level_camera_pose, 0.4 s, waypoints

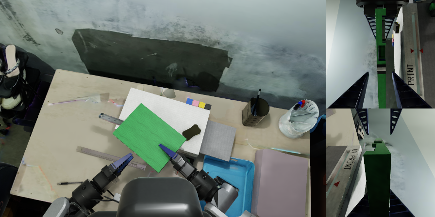R 7 1011 243, -77 0 63, -1 -100 -1, 19. L -102 1010 206, 76 0 65, 0 100 0, 47. Camera 1221, 1 93 36, 100 -2 0
R502753311423500563499400499019 L475753301576500565500600500047

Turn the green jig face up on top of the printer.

R502753311423500563499400499000 L484753309577500564500600499045
